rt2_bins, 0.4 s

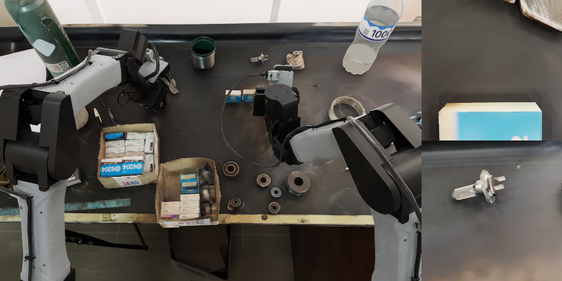R 523 -131 68, 95 1 -30, 0 -100 -2, 45. L 515 192 20, 32 -15 -94, -44 -90 -1, 60. Camera -3 0 708, 49 3 -87, 2 -100 -3

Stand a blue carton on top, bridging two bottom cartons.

0 128 128 128 129 127 128 138 128 128 128 128 128 128 100
